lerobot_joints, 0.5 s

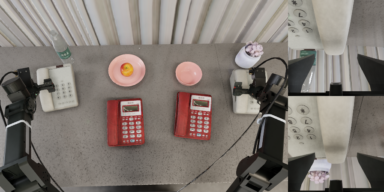R joints -24 130 119 -39 -17 -18, 561 -444 98, 66 2 -75, -1 100 1, 84. L joints 25 120 97 -18 10 8, 528 488 108, 75 20 -63, -26 97 0, 84. Camera 152 5 892, 39 1 -92, 4 -100 1
{"right_j1.pos": -24.5, "right_j2.pos": 130.5, "right_j3.pos": 118.9, "right_j4.pos": -39.0, "right_j5.pos": -17.4, "right_j6.pos": -18.2, "right_grip.pos": 100, "left_j1.pos": 25.4, "left_j2.pos": 120.0, "left_j3.pos": 96.7, "left_j4.pos": -17.7, "left_j5.pos": 9.7, "left_j6.pos": 7.7, "left_grip.pos": 100}

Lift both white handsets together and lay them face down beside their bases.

{"right_j1.pos": -24.4, "right_j2.pos": 130.3, "right_j3.pos": 115.1, "right_j4.pos": -34.7, "right_j5.pos": -17.4, "right_j6.pos": -18.2, "right_grip.pos": 100, "left_j1.pos": 25.3, "left_j2.pos": 120.6, "left_j3.pos": 93.8, "left_j4.pos": -13.9, "left_j5.pos": 9.3, "left_j6.pos": 7.4, "left_grip.pos": 100}
